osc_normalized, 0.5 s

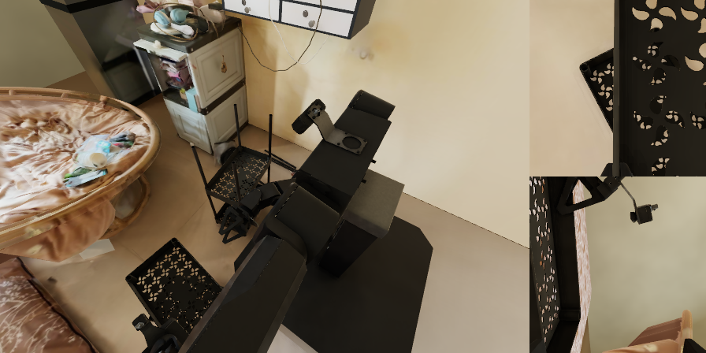R 220 222 425, 5 100 -1, 1 1 100, 66. L 216 513 340, 63 -8 -77, -13 -99 -1, 3. Camera -51 397 1097, 35 -52 -78, -83 -56 0

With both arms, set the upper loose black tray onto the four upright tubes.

[0.000, 0.000, 0.000, 0.000, 0.000, 0.000, -0.35, -0.112, -0.053, 0.439, -0.002, -0.005, -0.435, 1.00]
